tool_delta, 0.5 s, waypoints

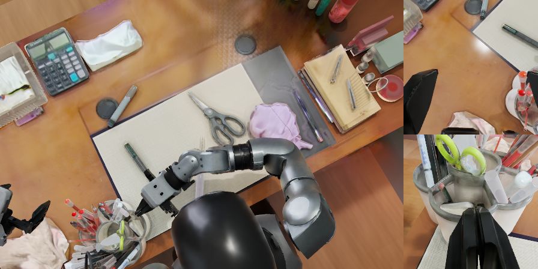R -142 851 -13, -71 32 -63, -66 0 75, 0. L -339 712 18, 25 75 61, 93 0 -38, 81. Camera 944, 0 98 19, 100 0 0

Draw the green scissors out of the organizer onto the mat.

R487509500500495502500 L500500500499500500501
